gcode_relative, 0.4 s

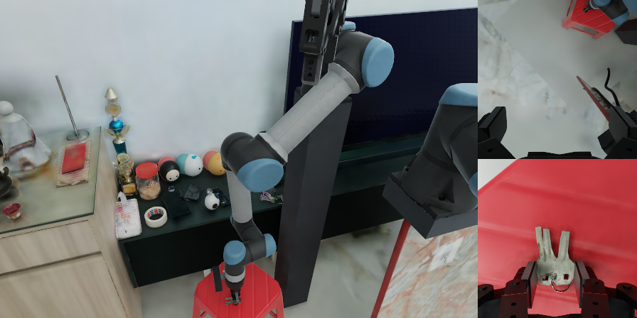R 372 -56 20, 0 0 -100, -10 -99 0, 31. L 334 249 1057, 1 1 -100, -66 -75 -1, 85. Camera 562 623 1212, -24 -77 -59, -96 29 0

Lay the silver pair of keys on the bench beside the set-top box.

T1 G91 G1 X-0.4 Y-0.2 Z2.9 A0.0 B0.0 C0.0 S0.1
